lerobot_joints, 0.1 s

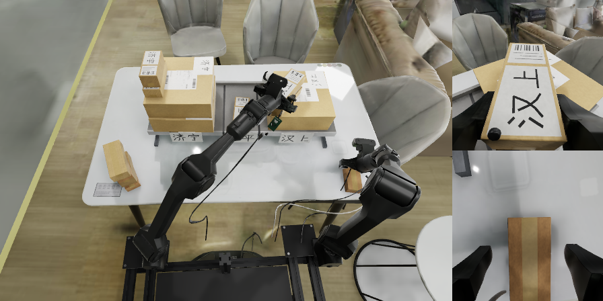R joints -36 98 -53 16 35 -39, 295 -463 53, 29 -5 -96, -13 -99 1, 83. L joints -45 132 -138 11 34 -12, 483 -158 281, 72 -56 -41, -61 -79 0, 62. Camera -136 49 954, 50 0 -87, -1 -100 -1
{"right_j1.pos": -35.8, "right_j2.pos": 97.6, "right_j3.pos": -52.9, "right_j4.pos": 16.1, "right_j5.pos": 34.7, "right_j6.pos": -39.4, "right_grip.pos": 99, "left_j1.pos": -44.7, "left_j2.pos": 131.8, "left_j3.pos": -137.8, "left_j4.pos": 10.8, "left_j5.pos": 33.8, "left_j6.pos": -12.4, "left_grip.pos": 74}

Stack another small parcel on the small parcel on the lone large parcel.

{"right_j1.pos": -36.0, "right_j2.pos": 102.0, "right_j3.pos": -50.6, "right_j4.pos": 21.3, "right_j5.pos": 27.4, "right_j6.pos": -44.0, "right_grip.pos": 100, "left_j1.pos": -44.7, "left_j2.pos": 131.7, "left_j3.pos": -135.4, "left_j4.pos": 10.5, "left_j5.pos": 33.1, "left_j6.pos": -12.3, "left_grip.pos": 61}
